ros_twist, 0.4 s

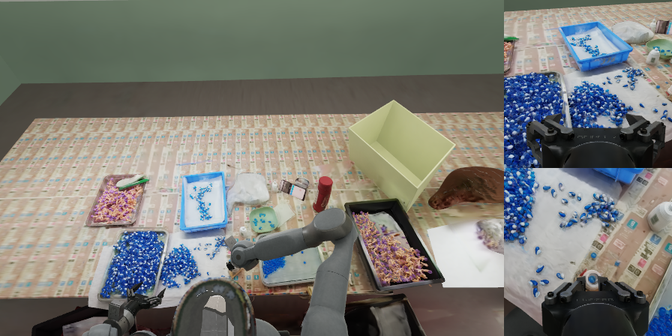R 406 19 62, 25 18 -95, 59 -81 1, 19. L 293 335 158, 77 -23 -59, -27 -96 2, 102. Camera -89 -58 1297, 66 -1 -75, -2 -100 0

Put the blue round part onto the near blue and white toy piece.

right_twist: {linear: {x: 0.007, y: -0.009, z: 0.008}, angular: {x: 0.00, y: 0.00, z: 0.00}}
right_gripper: {position: 0.013}
left_twist: {linear: {x: 0.000, y: 0.000, z: 0.000}, angular: {x: 0.00, y: 0.00, z: 0.00}}
left_gripper: {position: 0.102}
